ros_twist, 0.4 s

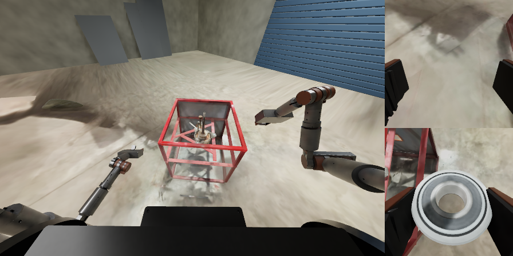R 666 -431 574, 47 -1 -88, -2 -100 1, 52. L 668 468 264, 75 3 -66, 2 -100 -3, 72. Base. Camera 154 0 1030, 71 1 -70, 1 -100 0

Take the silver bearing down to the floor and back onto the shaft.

right_twist: {linear: {x: 0.087, y: 0.233, z: 0.107}, angular: {x: 0.03, y: -0.37, z: 0.28}}
right_gripper: {position: 0.011}
left_twist: {linear: {x: 0.000, y: 0.000, z: 0.000}, angular: {x: 0.00, y: 0.00, z: 0.00}}
left_gripper: {position: 0.072}
cmd_vel: {linear: {x: 0.000, y: 0.000}, angular: {z: 0.000}}
